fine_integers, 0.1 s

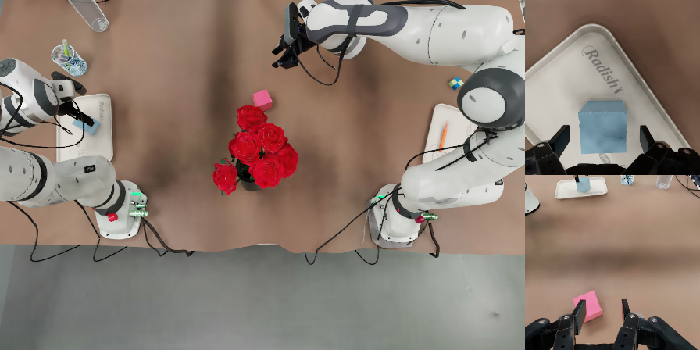R 469 -55 231, -1 64 -77, 100 1 0, 49. L 304 695 68, 0 -1 -100, -45 -89 1, 89. Camera -158 -11 1122, 23 0 -97, 1 -100 0
46932,-5499,23089,-18055,-18291,-6539,4945,30408,69521,6783,30447,-7249,104,8880

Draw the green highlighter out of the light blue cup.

46938,-5505,23086,-18040,-18312,-6547,4976,31918,70909,12594,30532,-7388,81,8880
